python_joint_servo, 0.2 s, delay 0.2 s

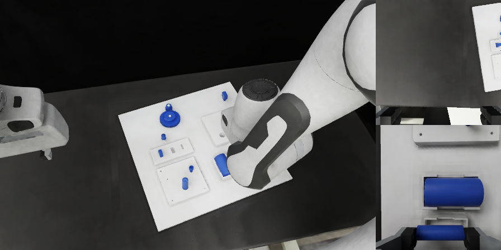R joints -14 14 15 -158 -24 170 -31, 374 -213 46, 0 -1 -100, 98 18 -1, 48. L joints 0 -38 0 -159 -1 120 44, 328 249 298, -1 -2 -100, 2 -100 2, 78. Camera -8 16 796, 57 -12 -81, -21 -98 0
right.servo_j([-0.249, 0.243, 0.255, -2.750, -0.425, 2.967, -0.547])
right.gripper.move(0.048)
left.servo_j([-0.003, -0.665, 0.003, -2.771, -0.015, 2.095, 0.773])
left.gripper.move(0.078)

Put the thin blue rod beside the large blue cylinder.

right.servo_j([-0.245, 0.288, 0.243, -2.724, -0.437, 2.996, -0.544])
right.gripper.move(0.004)
